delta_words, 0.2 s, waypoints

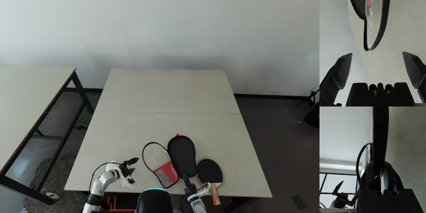R 133 959 324, -31 8 95, 19 98 -2, 14. L -145 897 371, 67 44 60, -33 90 -29, 83. Camera 1034, -1 74 67, 100 1 0

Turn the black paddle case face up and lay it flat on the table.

R left 23 down 16 near 31 tipaway 1 close 14 L left 58 up 12 away 25 tipnear 13 ccw 1 open 1
